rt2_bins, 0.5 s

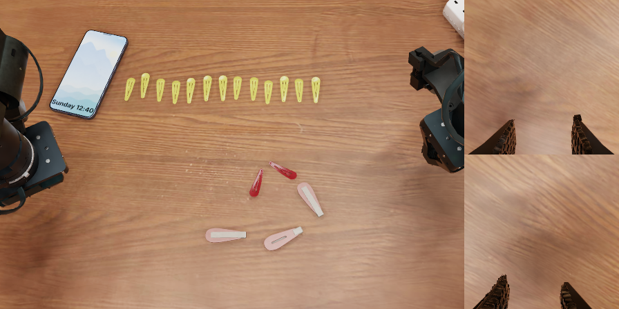R 304 -232 98, 14 9 -99, 51 -86 0, 36. L 238 267 98, 14 9 -99, 50 -86 -1, 37. Camera -6 -24 699, 44 8 -90, 7 -100 -6

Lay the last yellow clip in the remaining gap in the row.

1 128 128 128 128 128 128 158 128 128 128 128 128 128 158
